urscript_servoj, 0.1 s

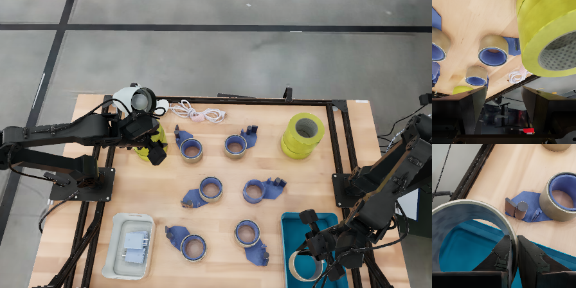R joints 55 74 47 -28 20 26, -228 -221 150, -23 60 -77, 93 36 0, 5. L joints 16 57 45 -43 -12 -18, 101 212 185, 36 -49 -80, 80 59 0, 49. Camera -305 20 1040, 42 1 -91, 2 -100 0
servoj([0.9617, 1.2987, 0.8204, -0.4868, 0.3449, 0.4593]) # right
rq_move(238) # right
servoj([0.2777, 0.9955, 0.7900, -0.7477, -0.2126, -0.3178]) # left
rq_move(99) # left

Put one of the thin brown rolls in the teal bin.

servoj([0.9958, 1.3465, 0.8053, -0.4032, 0.2928, 0.3744]) # right
rq_move(255) # right
servoj([0.3919, 0.9216, 0.7459, -0.7913, -0.1787, -0.2727]) # left
rq_move(101) # left
